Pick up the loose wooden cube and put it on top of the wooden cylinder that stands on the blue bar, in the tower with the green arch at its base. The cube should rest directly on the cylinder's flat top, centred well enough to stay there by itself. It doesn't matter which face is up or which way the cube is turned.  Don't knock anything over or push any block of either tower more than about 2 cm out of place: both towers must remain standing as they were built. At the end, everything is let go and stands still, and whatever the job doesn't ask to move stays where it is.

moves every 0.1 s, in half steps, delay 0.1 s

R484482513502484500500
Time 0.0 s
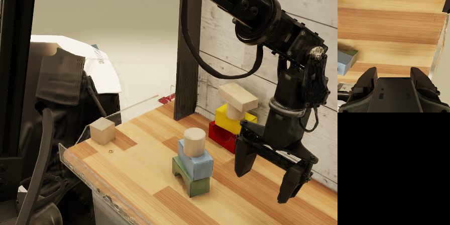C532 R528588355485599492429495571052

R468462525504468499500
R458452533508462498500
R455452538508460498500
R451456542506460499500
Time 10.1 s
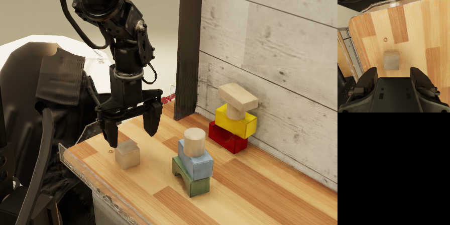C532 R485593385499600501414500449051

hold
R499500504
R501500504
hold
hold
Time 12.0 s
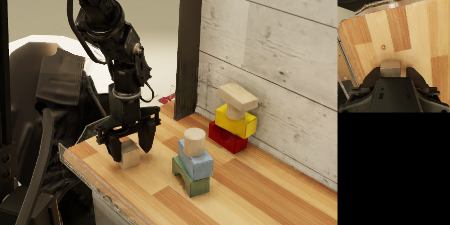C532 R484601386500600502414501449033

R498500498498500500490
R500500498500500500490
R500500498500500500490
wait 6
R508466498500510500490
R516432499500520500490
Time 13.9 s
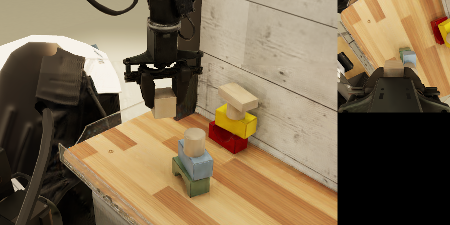C532 R498573378499600499403499476029

R533486489504510497490
R527502493504512497490
R525508493504512497490
R521510494504510499490
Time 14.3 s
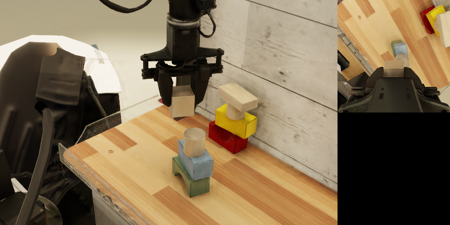C532 R503571375500600501402500482029

R519510494502510500490
R511512496500510500490
R508512498502512500490
R508514498502512500490
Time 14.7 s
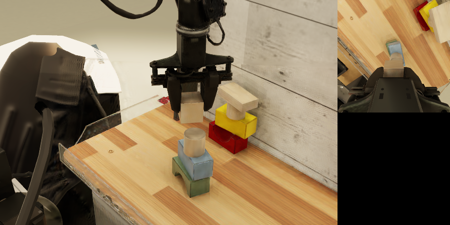C532 R506573375501600501401501488029

R508514498500512500490
R505510497500510502490
R504504499
R506500499
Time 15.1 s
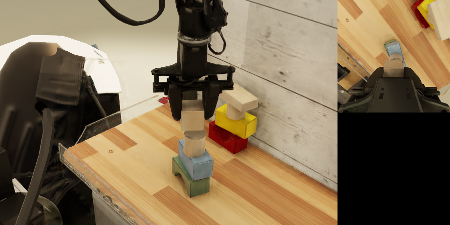C532 R506576374500600501400500494029

R506500499
R504500501
R504500501
R504498501
R502498502
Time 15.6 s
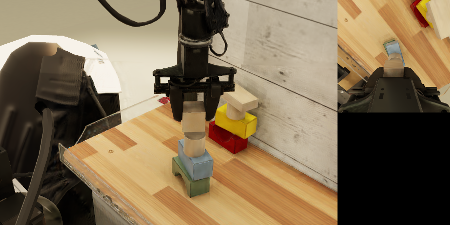C532 R507576374500600501400500495029

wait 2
R504504501
R504510501
R504514499
R502510498
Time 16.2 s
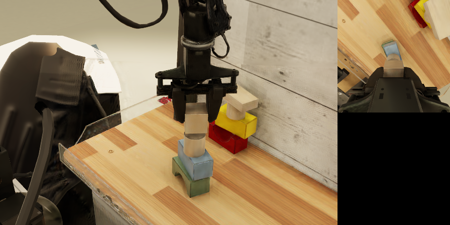C532 R508577374501600502400501495029

R497510496
R497512496
R497514496
R497514496
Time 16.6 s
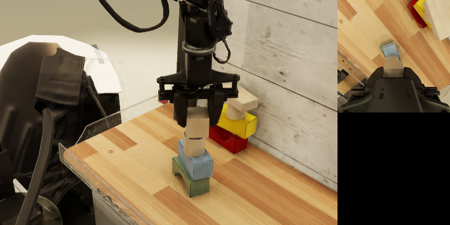C532 R508579374501600502400502496029

R495508497
R500500500500500500490
hold
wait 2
R500502500500500500516
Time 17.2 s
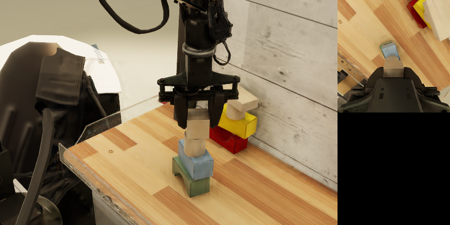C532 R508579374502600502400502496029

R498502500500500500516
R498502498498500500511
hold
hold
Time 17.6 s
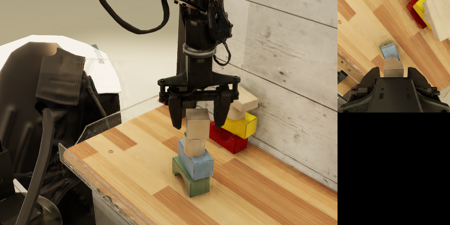C532 R508579375502600502400502496043

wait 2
R500472500500500500508
R498444500500500502508
R500414502504500497505
R505390507507498493500
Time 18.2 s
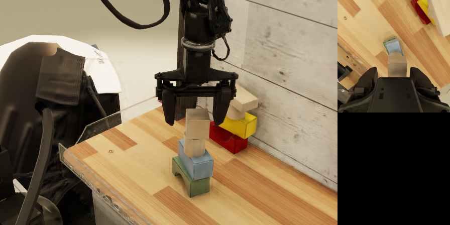C532 R507575373498600499400498496051

R505426505505500495500
R505470505505500495500
R502490502
R500490502
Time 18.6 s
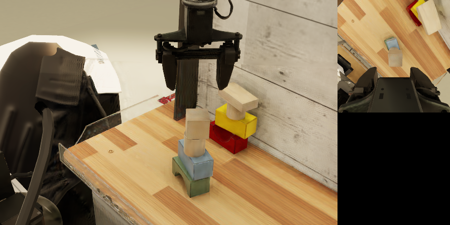C532 R507565374500600501400500496051

R502490502
R502490502
R502492502
R500492502
R500494500
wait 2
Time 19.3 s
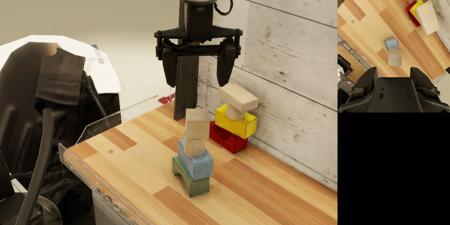C532 R507564374501600502400501496051

hold
hold
hold
hold
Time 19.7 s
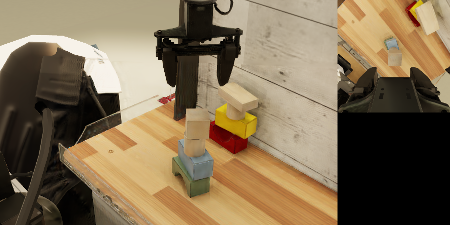C532 R507564374501600502400501496051

hold
hold
hold
hold
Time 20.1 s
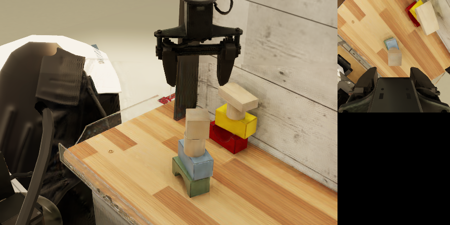C532 R507563374501600502400501496051

hold
hold
hold
hold
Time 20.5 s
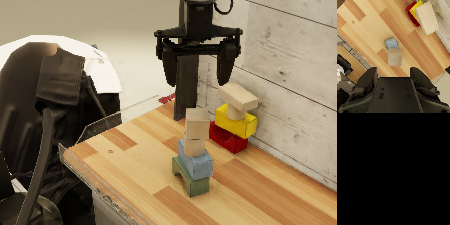C532 R507563374501600502400501496051

done
